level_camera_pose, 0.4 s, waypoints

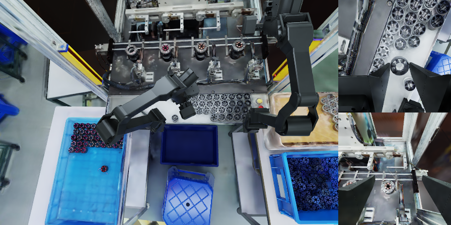R 296 605 528, 0 64 77, 100 1 -1, 86. L -11 807 287, 24 97 9, 35 0 -94, 32. Camera 1022, -10 95 28, 99 11 0
R574651382500564577600501499086 L497702322524597509535500406032

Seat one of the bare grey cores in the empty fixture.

R574651382500564577600500499086 L485675341520592532577506437000
